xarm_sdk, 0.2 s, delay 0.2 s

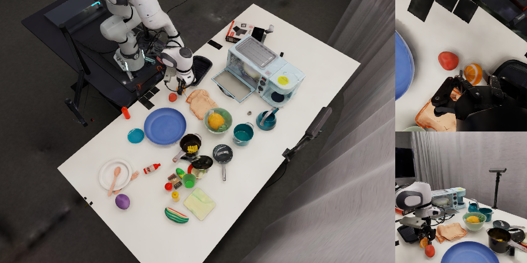R 399 48 20, -12 -7 -99, -53 85 0, 62. Camera 1142 -617 1380, -30 34 -89, 74 67 0
arm.set_servo_cartesian([398.8, 48.5, 20.0, 179.8, -7.9, -148.1])
arm.set_gripper_position(599)

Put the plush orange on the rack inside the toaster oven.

arm.set_servo_cartesian([397.6, 48.5, 19.3, 179.8, -7.9, -148.0])
arm.set_gripper_position(560)
